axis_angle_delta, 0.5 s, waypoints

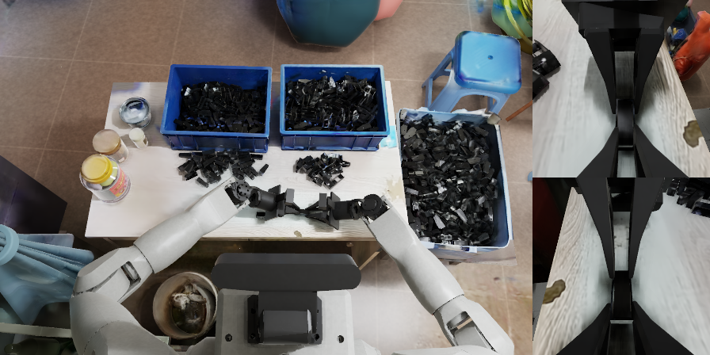R 458 -96 13, 9 86 -51, 99 -10 0, 19. L 462 -54 29, -8 -83 -55, -99 11 -2, 13. Camera 59 13 1268, 38 2 -92, 1 -100 -2

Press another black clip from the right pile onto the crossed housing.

right position: 0.0 0.1 0.1; rotation: 0.78 -0.26 -0.58 0.6; gripper: 4.4
left rotation: 0.95 0.22 0.23 0.6; gripper: 4.2
